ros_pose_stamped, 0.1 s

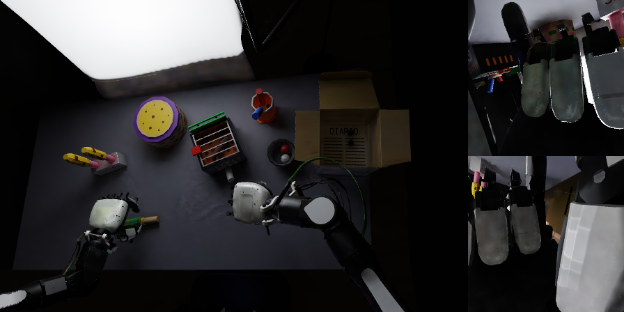R 347 -163 122, -38 14 -91, -24 -97 -4, 40, tips 39 104 69, 43 40 74, 22 73 5, 37 71 -9, 48 71 -25. L 322 216 58, 9 -64 -77, 99 13 1, 25, tips 44 -96 70, 44 -45 72, 22 -72 11, 34 -72 -3, 47 -70 -18. Camera 312 -245 867, 22 19 -96, 0 -98 -20
right_pose: {position: {x: 0.3469, y: -0.1627, z: 0.1216}, orientation: {x: -0.971, y: 0.114, z: 0.203, w: 0.046}}
right_gripper: {position: 0.0399}
right_thumb: {thumb_x: 0.0393, thumb_y: 0.1040, thumb_z: 0.0689}
right_index: {index_x: 0.0429, index_y: 0.0398, index_z: 0.0740}
right_middle: {middle_x: 0.0221, middle_y: 0.0735, middle_z: 0.0047}
right_ring: {ring_x: 0.0367, ring_y: 0.0713, ring_z: -0.0090}
right_little: {little_x: 0.0482, little_y: 0.0706, little_z: -0.0254}
left_pose: {position: {x: 0.3217, y: 0.2155, z: 0.0581}, orientation: {x: 0.622, y: 0.704, z: -0.222, w: 0.261}}
left_gripper: {position: 0.0247}
left_thumb: {thumb_x: 0.0442, thumb_y: -0.0963, thumb_z: 0.0700}
left_index: {index_x: 0.0442, index_y: -0.0449, index_z: 0.0722}
left_middle: {middle_x: 0.0220, middle_y: -0.0723, middle_z: 0.0109}
left_ring: {ring_x: 0.0344, ring_y: -0.0717, ring_z: -0.0033}
left_little: {little_x: 0.0471, little_y: -0.0702, little_z: -0.0181}

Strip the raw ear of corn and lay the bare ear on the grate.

right_gripper: {position: 0.0463}
right_thumb: {thumb_x: 0.0394, thumb_y: 0.1032, thumb_z: 0.0688}
right_index: {index_x: 0.0429, index_y: 0.0406, index_z: 0.0738}
right_ring: {ring_x: 0.0367, ring_y: 0.0713, ring_z: -0.0091}
left_pose: {position: {x: 0.3173, y: 0.2180, z: 0.0557}, orientation: {x: 0.615, y: 0.710, z: -0.224, w: 0.259}}
left_gripper: {position: 0.0300}
left_thumb: {thumb_x: 0.0442, thumb_y: -0.0961, thumb_z: 0.0699}
left_index: {index_x: 0.0442, index_y: -0.0456, index_z: 0.0720}
left_little: {little_x: 0.0470, little_y: -0.0702, little_z: -0.0181}
